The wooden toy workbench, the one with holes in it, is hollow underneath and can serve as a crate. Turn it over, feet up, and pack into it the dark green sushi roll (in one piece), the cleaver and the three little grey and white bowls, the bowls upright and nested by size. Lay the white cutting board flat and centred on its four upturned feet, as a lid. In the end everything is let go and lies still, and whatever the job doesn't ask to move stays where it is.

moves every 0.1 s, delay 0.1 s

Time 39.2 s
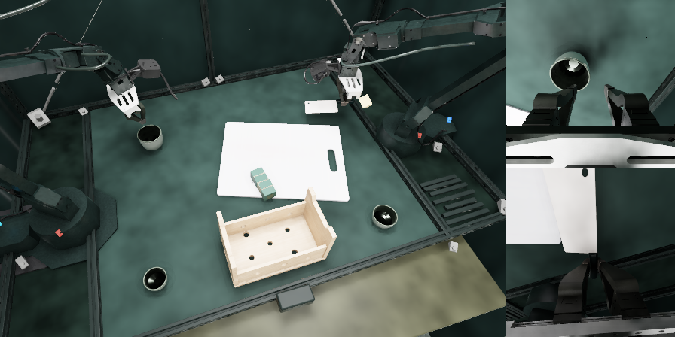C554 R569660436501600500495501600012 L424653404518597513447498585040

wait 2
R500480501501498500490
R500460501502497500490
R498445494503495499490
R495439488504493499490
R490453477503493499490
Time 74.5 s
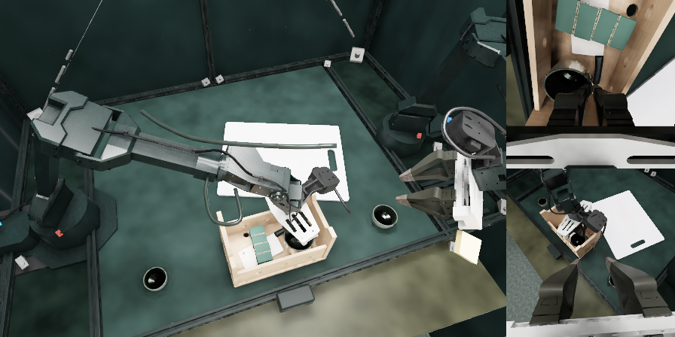C554 R565608322429565525535501594043 L526660328520597513448499585014

hold
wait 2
L500486500
L499471500
L501452499
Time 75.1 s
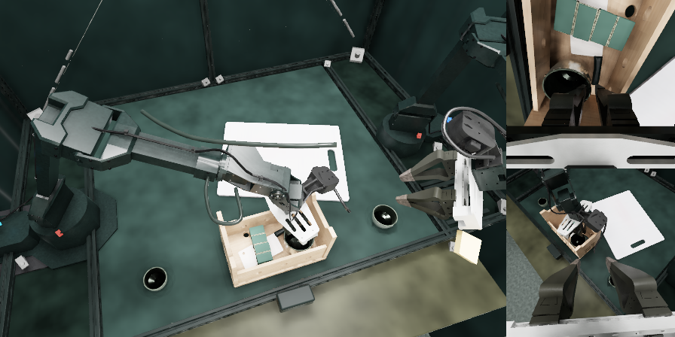C554 R565608322429565525535501594043 L525658329517598513447498585014

L502438498
L502440498500501497500
L502449498500501497500
L502466498500501497500
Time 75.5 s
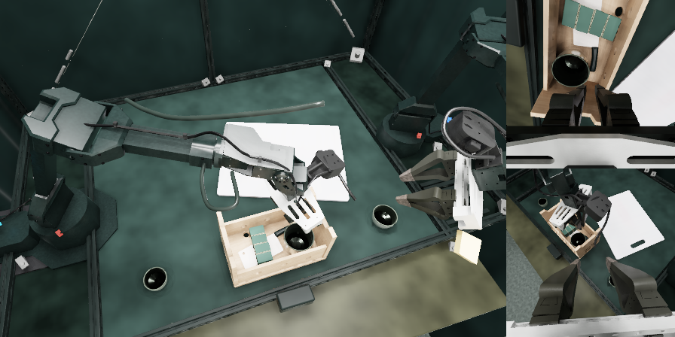C554 R565608322429565525535501594043 L525645329517598513447497585014

L502477498500501497500
L502484498500501497500
L502485498500501497500
L502485498500501496500
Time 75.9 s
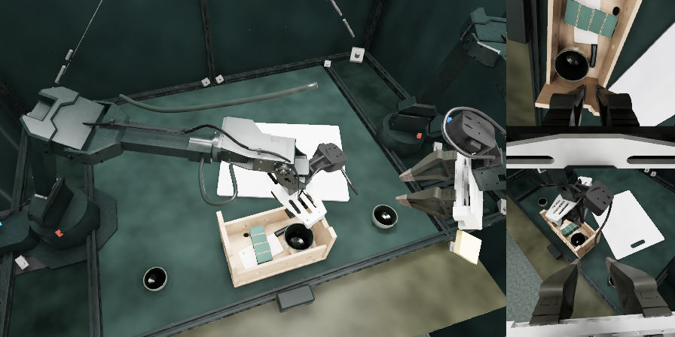C554 R565608322429565525535501594043 L525642329517598513447497585014

L503485498500501496500
L502489498
L501494498
L500497498
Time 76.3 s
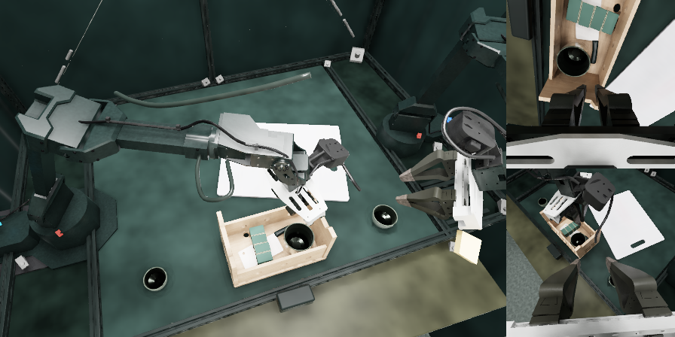C554 R565608322429565525535501594043 L525639329519597513447499585014

L500498499
hold
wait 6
R503509505500498495500 L485501496499500502500
R506517509498496491500 L471501492498500503500
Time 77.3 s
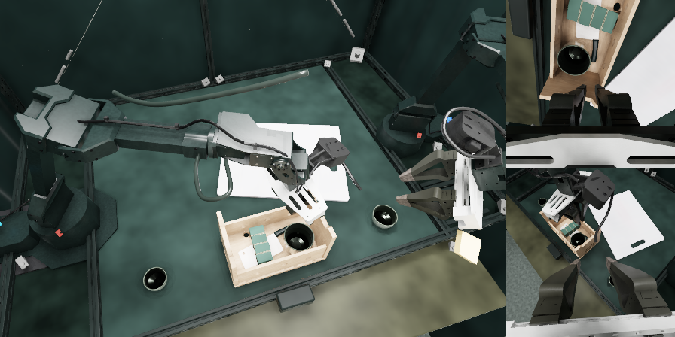C554 R565609323430566525534500594043 L525638329520597513447499585014

R507518510498496490500 L467502491498500503500
R507520513498496490495 L464504489498499503506
R506522515498496489495 L460506489498499504506
R507524516497495487500 L457506488498499504500
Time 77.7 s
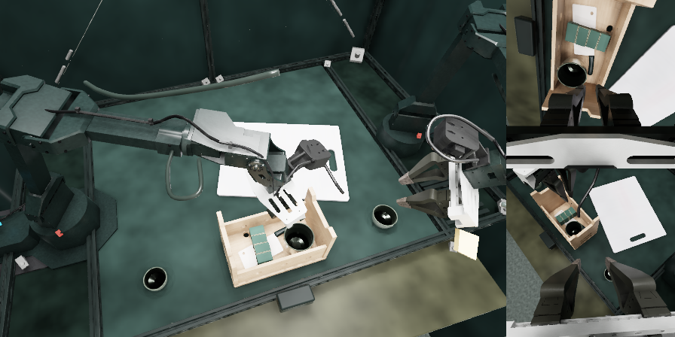C554 R568616326437575520528498596039 L513637325518598511448500585019

R504517511498497491500 L469507492499500504500
R505518511498497491500 L469507492499499504500
R507521512498496490500 L463508491498499505500
R508524514498496488500 L457508490498499505500
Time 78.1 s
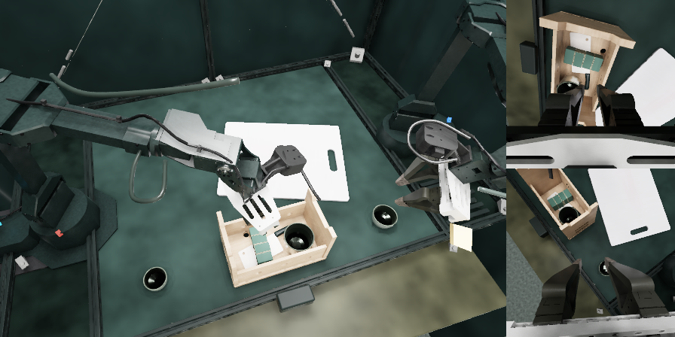C554 R571622330445582515522498597039 L502637321516598510448500585019

R504517511499498491500 L469508492498499504500
R505518511498498491494 L469510492499499505508
R506522512498496489494 L464511491499499506508
R508526514498495487500 L458510490498499506505
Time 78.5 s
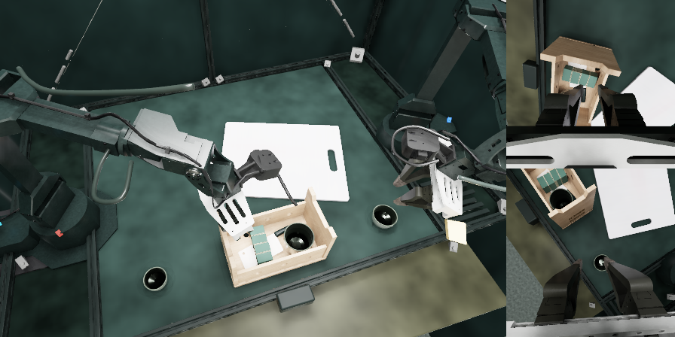C554 R573629333455588511517497598034 L491636318514599508448501585026

R505518511499498491500 L469510492499500505500
R506518510498498491500 L469514493499499505500
R508522511498496489500 L463518492499499506500
R508526513497496488500 L458519490499499507500
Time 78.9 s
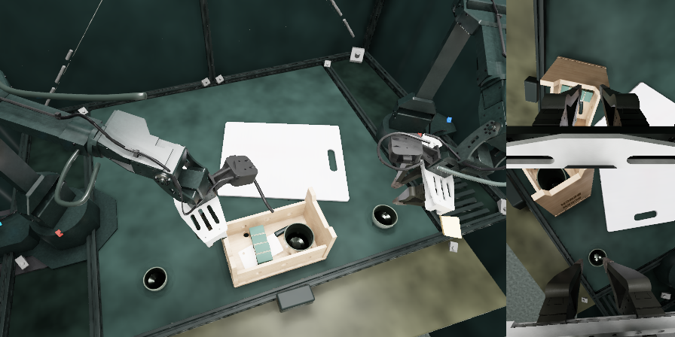C554 R576636338467594506510497599034 L478638314511599505448501585027

R505518510498498491500 L469516492499500506500
R506519510498497491494 L470520492499499506500
R508522511498496489494 L467526493499498506500
R509526514498496487500 L461529491499499507500
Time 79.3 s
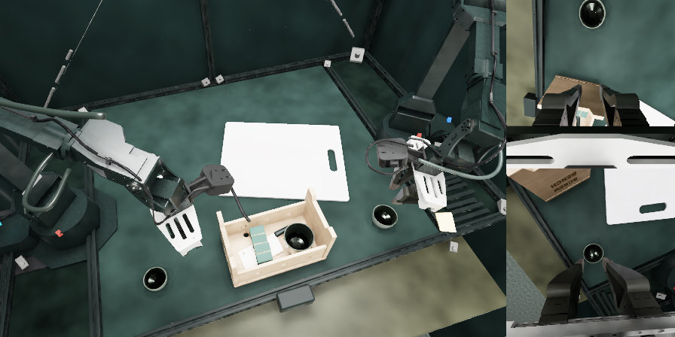C554 R578642341476597503505498600029 L470641311509600503448502585027

R506518509499498491500 L471523493499500506500
R507518510499499491500 L473525494500500506500
R508520510499497490500 L472528495500499506500
R507520510498498490500 L472529494500499507500
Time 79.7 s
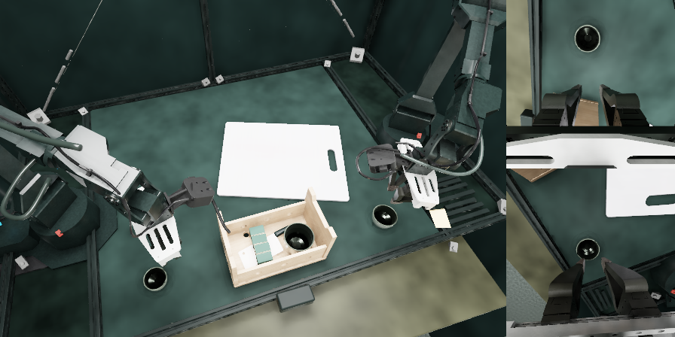C554 R580648344486599501500499600028 L461646308506600501448502586027

R506518508498499491500 L475526495500499506500
R505513506499499493500 L480522497500499505500
R504511505499499495495 L482520498501499505500
R503509505499500495495 L484519499501499506500
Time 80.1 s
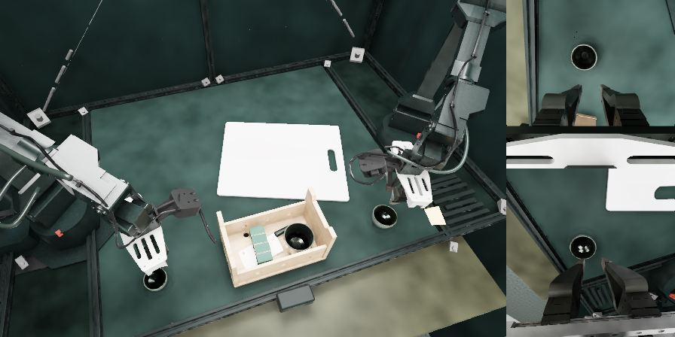C554 R582652347494600499497500600026 L455651305505600500448503586027

R503508504499500496500 L485518500501499506500
R503508504500500496500 L486517500501499505500
R503508503500500496500 L487516500501499505500
R502508503500500496500 L487516500501499505500
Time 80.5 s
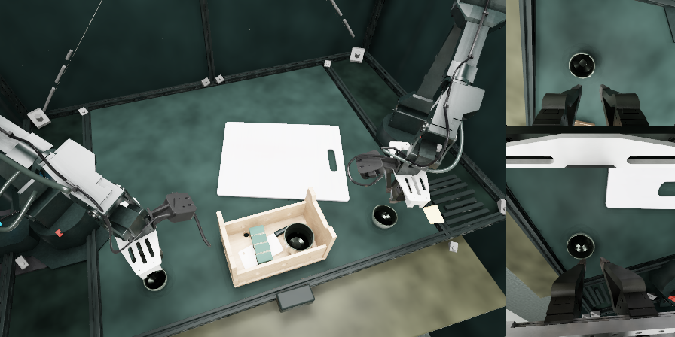C554 R583654348497600499496501600024 L453653304504600499449503586027

R502508503500500496500 L487516500501499505500
R502507503500500497500 L488515500501499505500
R501506502 L490513501502499505500
R501504501 L492512502502498505500
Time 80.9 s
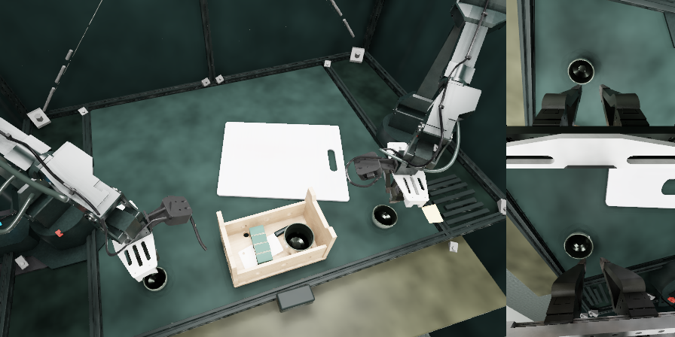C554 R583655348499600498495502600024 L451655304503600498449503586027

R501504501 L493511502502498505500
R501504501 L493511503502499505500
R501504501 L493511503502499505500
R500503501 L493511503502499505500
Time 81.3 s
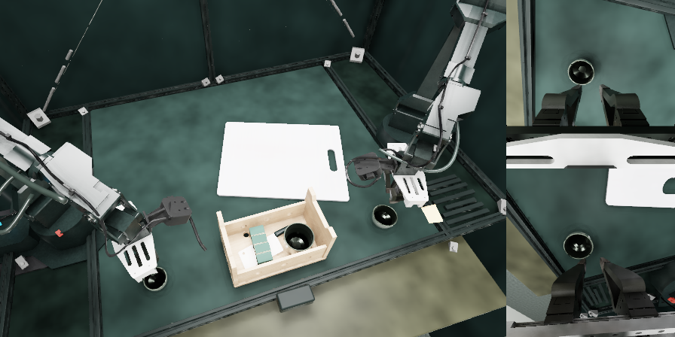C554 R583656349500600498495502600024 L450656304502600499448502586027

R500502500 L495509502502499504500
L497506501
L499503501
hold
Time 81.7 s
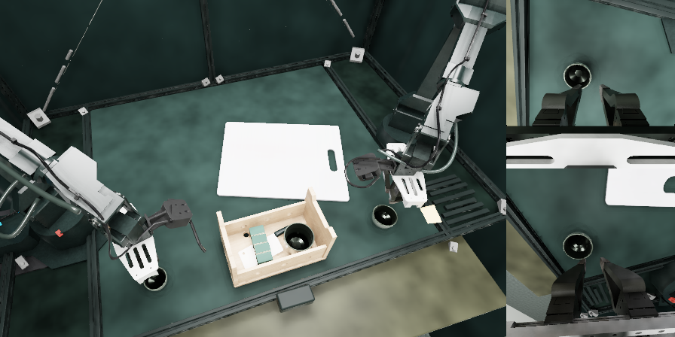C554 R583656349501600499496501600024 L449657304499600500447500585027

hold
hold
R499510500
R499520499
R499524499
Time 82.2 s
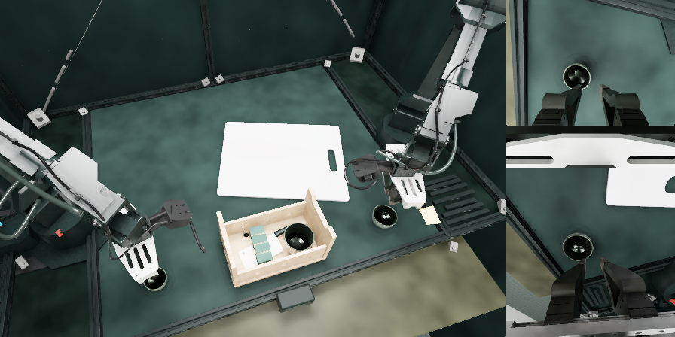C554 R583660348501600499496501600024 L449658304499600500447499585027

R500523499
R500520500
R500517500
R501510500
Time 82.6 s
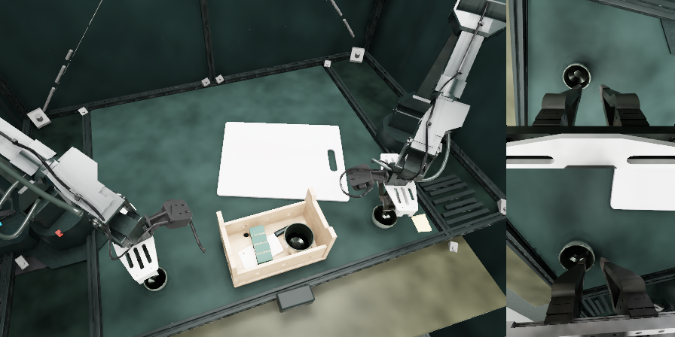C554 R583667348500600499496501600024 L449658304499600500447499585027

R501505500
hold
hold
R501500500500500500494
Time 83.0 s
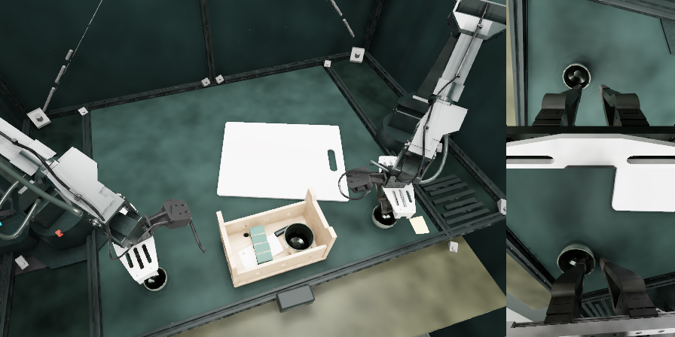C554 R583668348500600499496501600024 L449658304499600500448499585027

R501500500500500500494
R501500500500500500488
R501500499500500500489
R501500499500500500491
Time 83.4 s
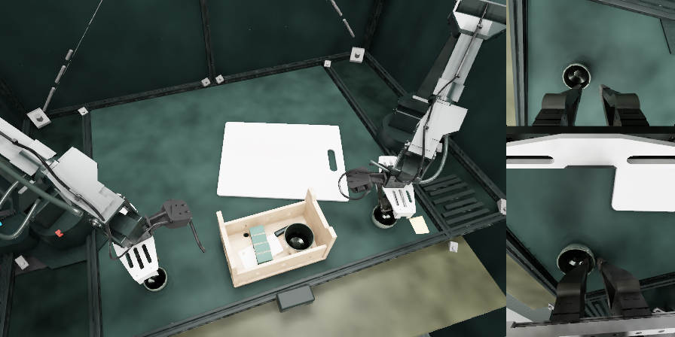C554 R583668348500600499496501600009 L449658304499600500448499585027

R501500499500500500494
R501500499500500500495
hold
hold
